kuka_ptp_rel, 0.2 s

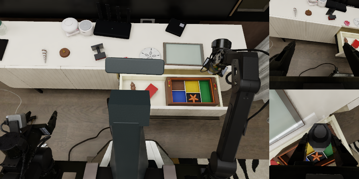R joints -6 109 -79 15 -8 27, 451 -401 197, 34 -22 -92, -52 -85 1, 50. L joints -2 1 -2 -3 1 -9, 153 331 376, 91 -1 -41, 6 -99 14, 101. Camera -5 -12 1069, 36 0 -93, 3 -100 1

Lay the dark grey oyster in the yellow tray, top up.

R: PTP_REL {A1 3.50, A2 -0.26, A3 4.74, A4 -2.48, A5 -3.13, A6 5.53}
R: GRIP(43.8)
